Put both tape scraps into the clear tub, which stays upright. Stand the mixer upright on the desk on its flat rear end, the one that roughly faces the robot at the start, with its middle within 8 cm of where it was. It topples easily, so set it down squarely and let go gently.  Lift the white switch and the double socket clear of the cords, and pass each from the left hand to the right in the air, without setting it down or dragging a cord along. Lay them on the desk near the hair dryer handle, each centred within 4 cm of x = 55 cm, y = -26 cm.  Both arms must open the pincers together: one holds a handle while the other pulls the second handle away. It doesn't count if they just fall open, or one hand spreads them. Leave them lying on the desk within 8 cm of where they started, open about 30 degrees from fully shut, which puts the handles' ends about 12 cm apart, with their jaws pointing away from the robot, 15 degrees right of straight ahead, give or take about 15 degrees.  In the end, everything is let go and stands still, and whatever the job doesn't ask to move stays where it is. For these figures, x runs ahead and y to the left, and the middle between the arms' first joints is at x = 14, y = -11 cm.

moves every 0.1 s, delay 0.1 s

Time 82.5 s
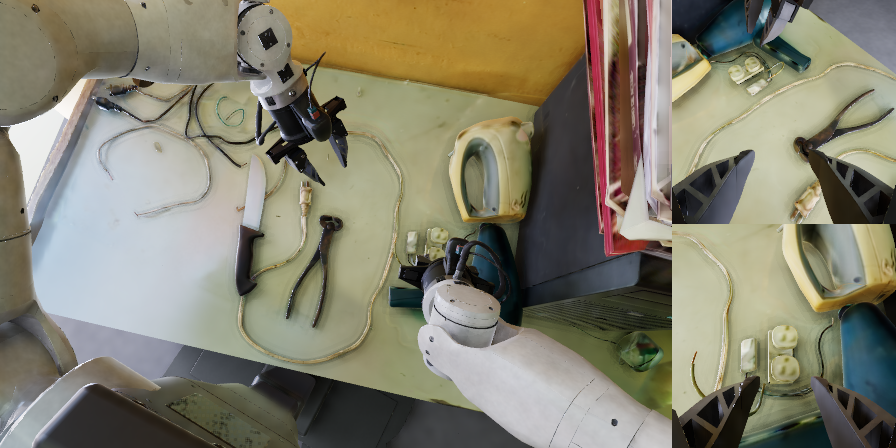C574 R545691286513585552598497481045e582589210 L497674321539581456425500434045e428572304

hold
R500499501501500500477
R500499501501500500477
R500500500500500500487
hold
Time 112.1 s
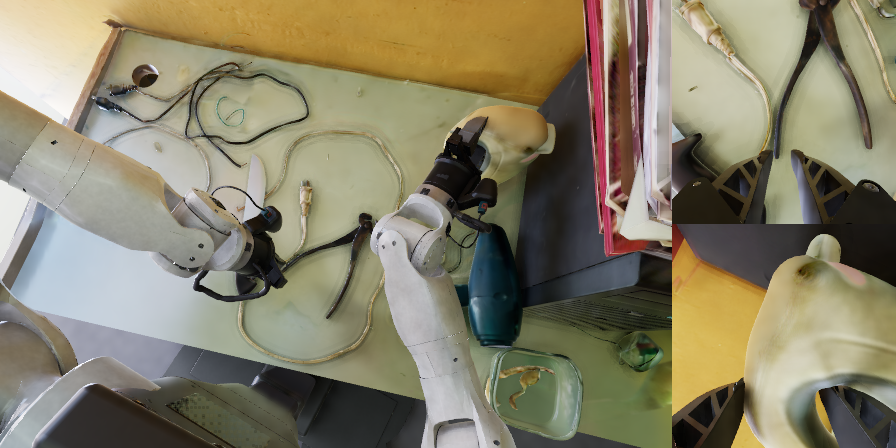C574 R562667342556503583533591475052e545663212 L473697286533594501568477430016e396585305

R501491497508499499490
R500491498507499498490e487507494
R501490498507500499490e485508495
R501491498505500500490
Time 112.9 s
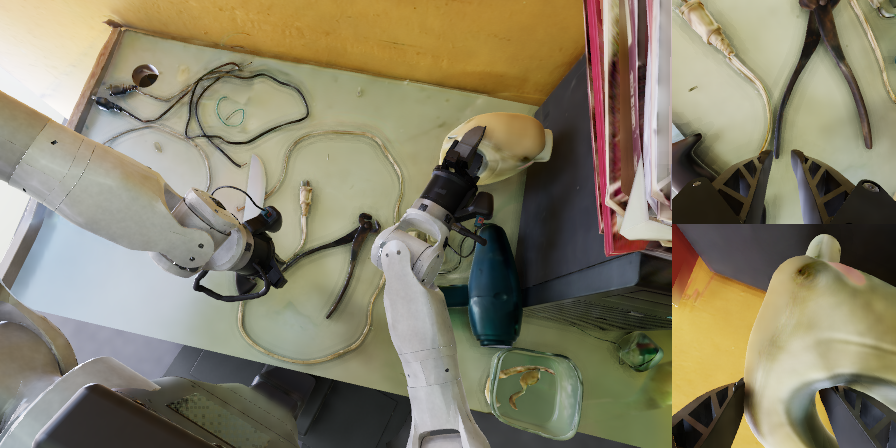C574 R561668339554492584533593488052e539667207 L473697286533594501568477430016e396585305

R501490499505500498490e486506498
R500491499506499499490
R502491499506499499490
R500491499505499499490
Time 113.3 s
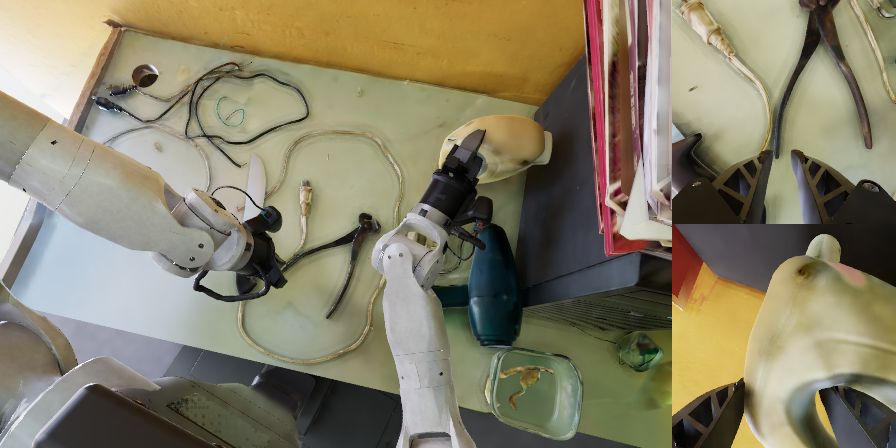C574 R561669338553488584534594492052e536668206 L473697286533594501568477430016e396585305

R500490499505500499490
R500490499505500499490
R500490499506499499490
R501490500505499498490e491503500
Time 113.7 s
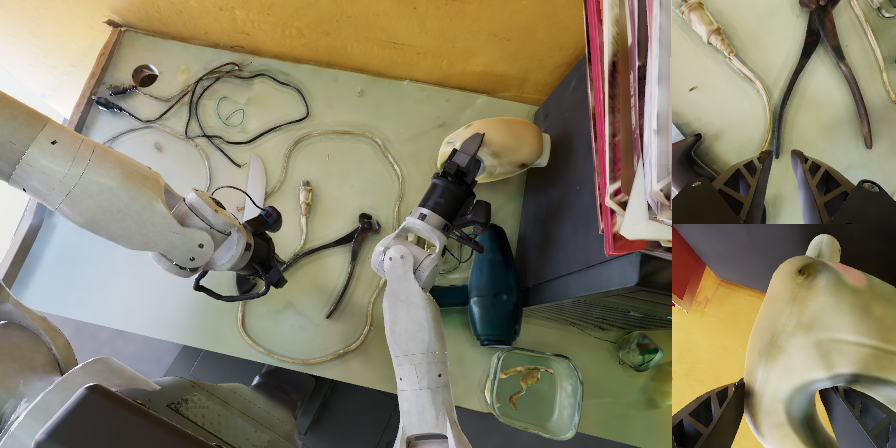C574 R561669337552485584533594496052e534669205 L473697286533594501568477430016e396585305

R501490501503500498490e492502501
R502489501
R501489501
R501489501
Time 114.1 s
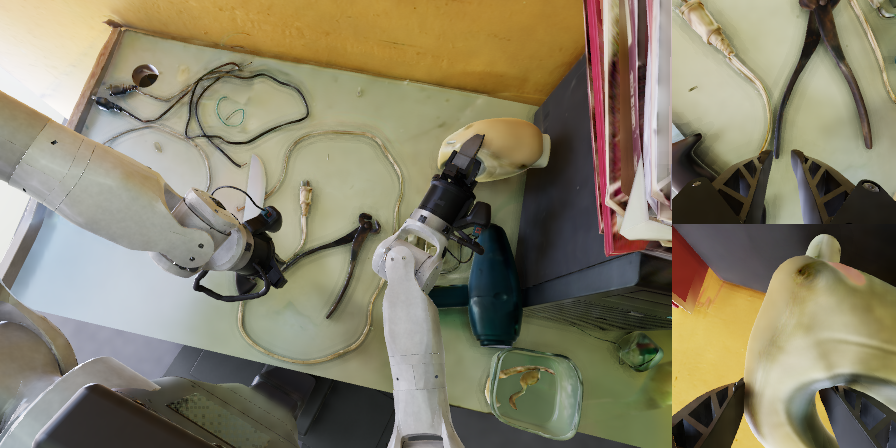C574 R561669337552483584534594498052e532669205 L473697286533594501568477430016e396585305

R500490501
R500491501
R500494501
R500497500
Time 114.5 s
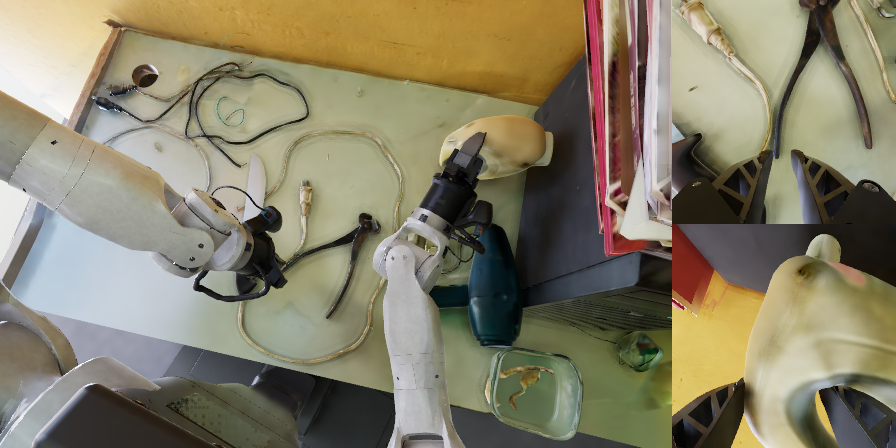C574 R561667337552481583535594499052e532669205 L473697286533594501568477430016e396585305

hold
hold
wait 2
R500502500
R500503500
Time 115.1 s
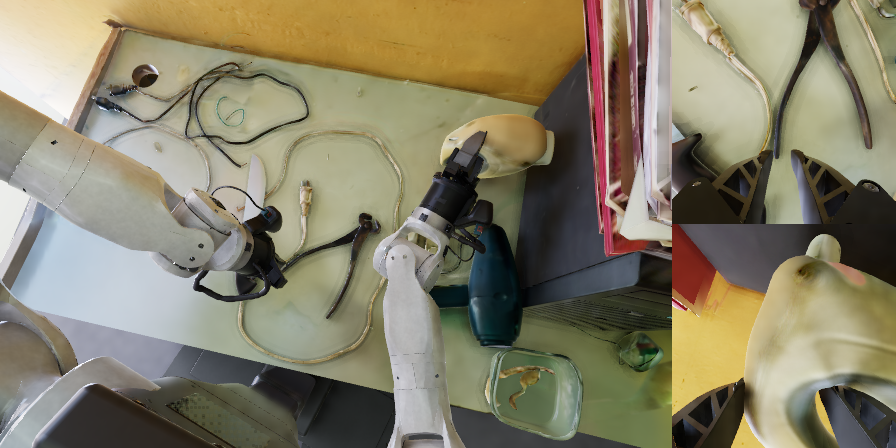C574 R561667337552481583535594500052e532669205 L473697286533594501568477430016e396585305

R500505500
R501506499501500500490
R501506499
R501507499
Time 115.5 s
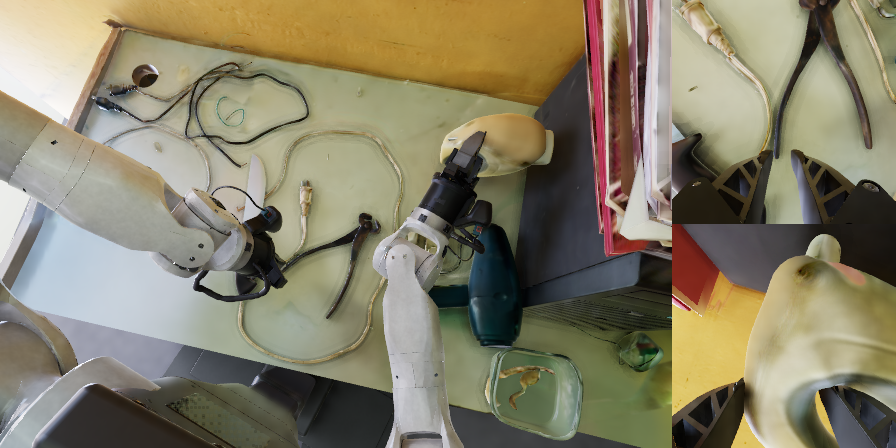C574 R561667337551479583536593502052e532670205 L473697286533594501568477430016e396585305

R500507499
R500507499
R500507499500500500490e493502500
R500507499e492502500
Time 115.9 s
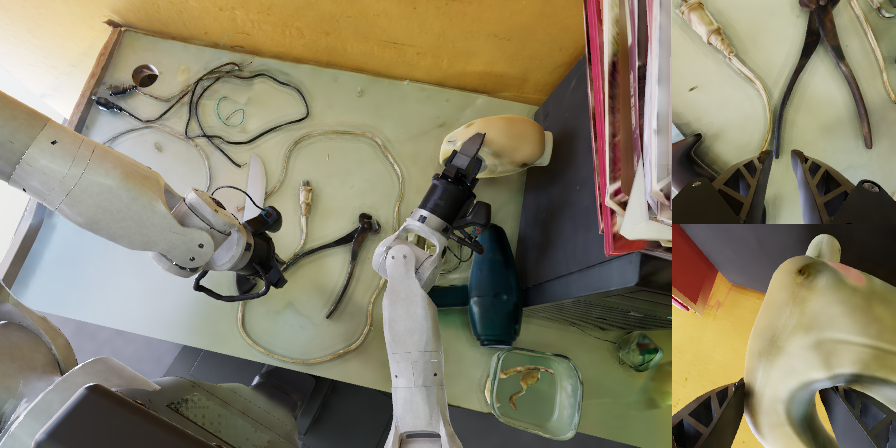C574 R561668337552478583536593502052e531670205 L473697286533594501568477430016e396585305

R500507499
R500507499
R499507500500500499490
R499507500
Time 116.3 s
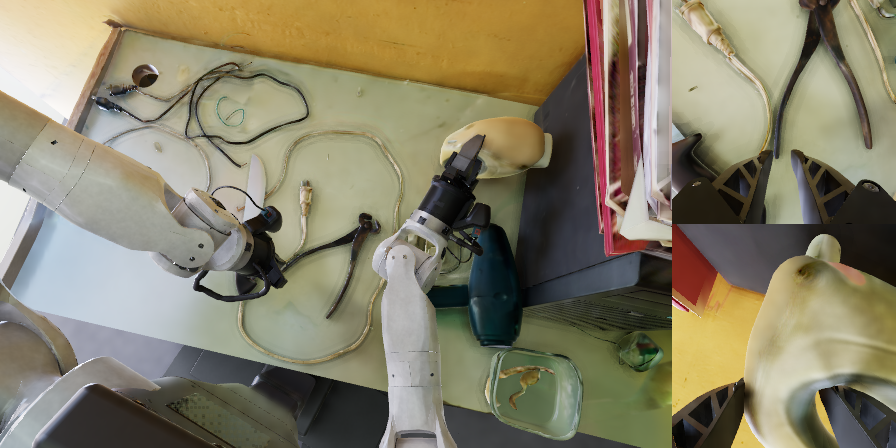C574 R561669337552477583536593503052e529670205 L473697286533594501568477430016e396585305

R500507500
R501504500
R501503500
R501502500
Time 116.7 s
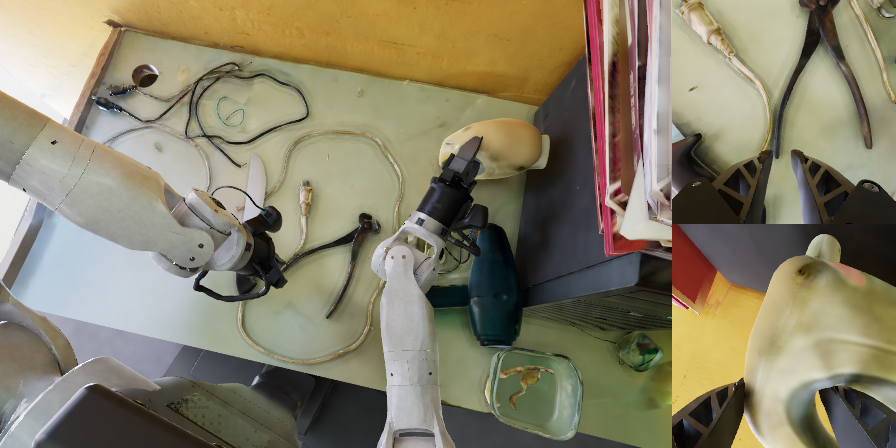C574 R561670337551477583537593503052e529670206 L473697286533594501568477430016e396585305

R500502500
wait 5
R500501500500500500514
R500501500500500500513
R500502500500500500511
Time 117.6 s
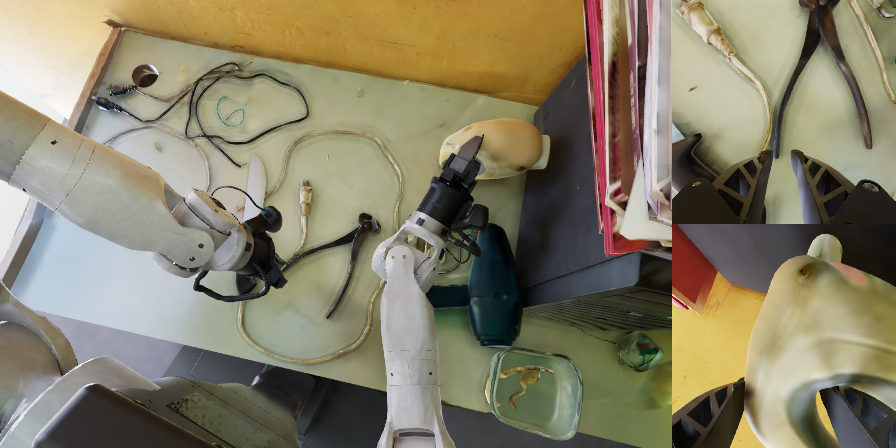C574 R561669337551476582537593504058e529670206 L473697286533594501568477430016e396585305

R500506499
R500506499
R501506499
R501505499
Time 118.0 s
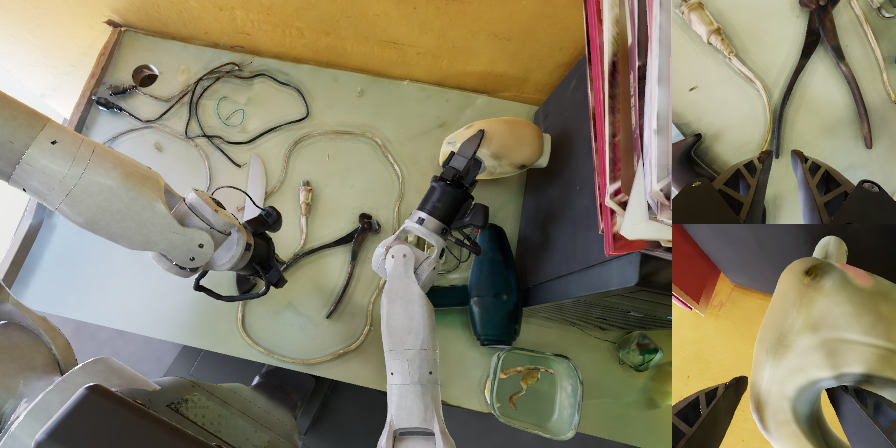C574 R561669337551476582538593504064e529670206 L473697286533594501568477430016e396585305

R500502499
hold
hold
hold
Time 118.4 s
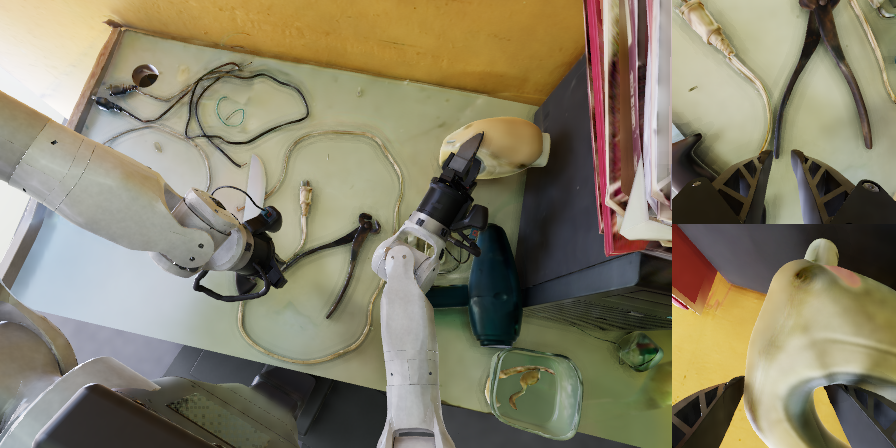C574 R561670337551476582537593503064e528670205 L473697286533594501568477430016e396585305

R497502497498500501500e499501496
R491506490495501502500e495502488
R484510480492502503500e490503478
R480512470490504505500e487503470
R481510466491505506500e486502469
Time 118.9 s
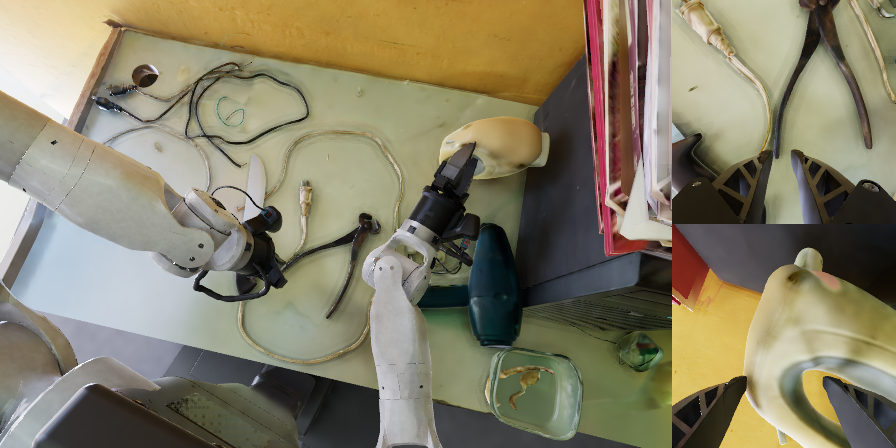C574 R557673331555486582534594493064e526671200 L473697286533594501568477430016e396585305

R484505469493504505500e488500473
R490502479495503503500e492500482
R495500491e497500492
R498500498
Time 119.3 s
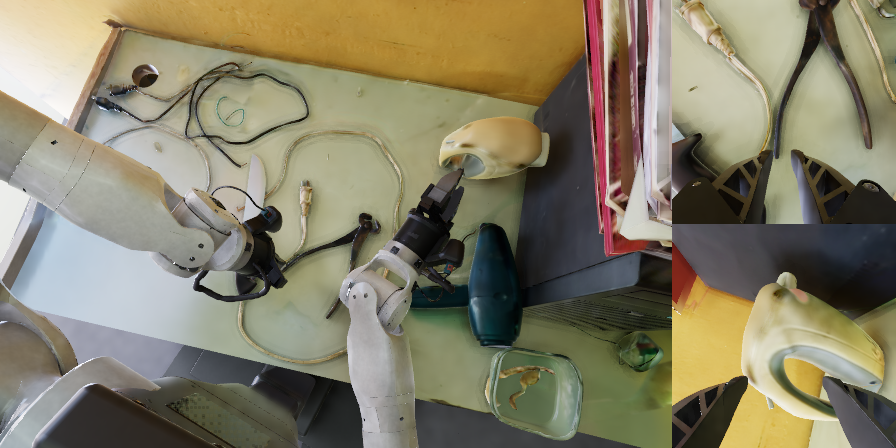C574 R552676321560497580527595483064e522672190 L473697286533594501568477430016e396585305

hold
hold
hold
hold
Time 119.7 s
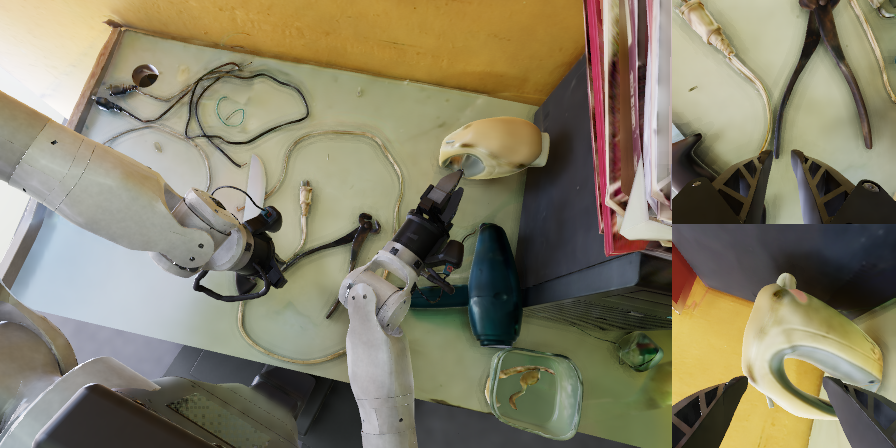C574 R552676320560498580527595482064e522671190 L473697286533594501568477430016e396585305

hold
hold
hold
hold
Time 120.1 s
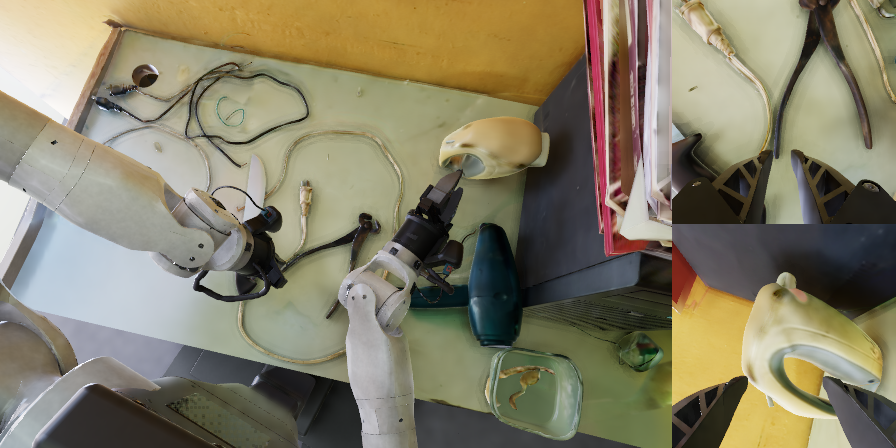C574 R552676320560498580527595482064e522671190 L473697286533594501568477430016e396585305

hold
hold
hold
hold
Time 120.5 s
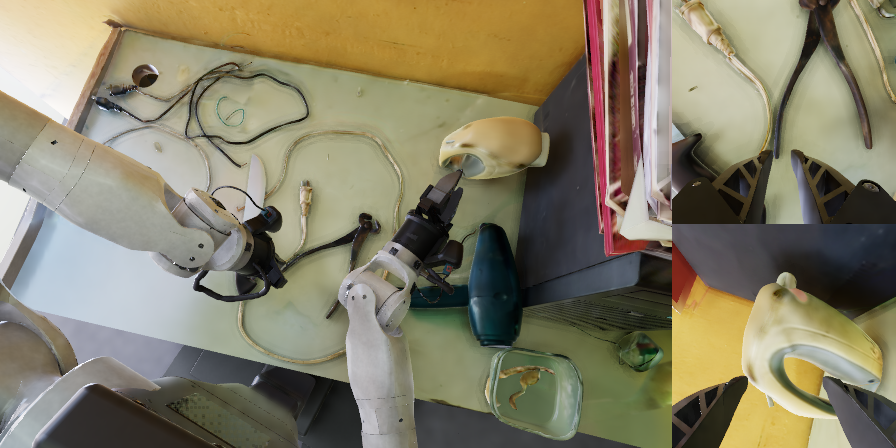C574 R552676320560498580527595482064e522671190 L473697286533594501568477430016e396585305

done
